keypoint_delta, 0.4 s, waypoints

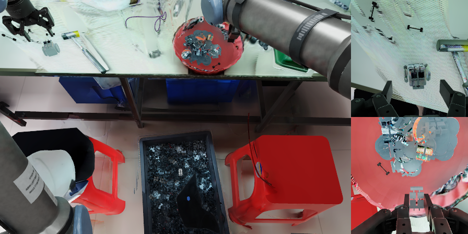R 184 663 614, 1 100 0, 10 0 100, 24. L -485 665 623, 0 100 0, 96 0 29, 72. Camera 1463, -1 91 42, 100 1 0

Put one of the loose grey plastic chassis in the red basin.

R500532500502500525497500478 L506526498504499505498499495
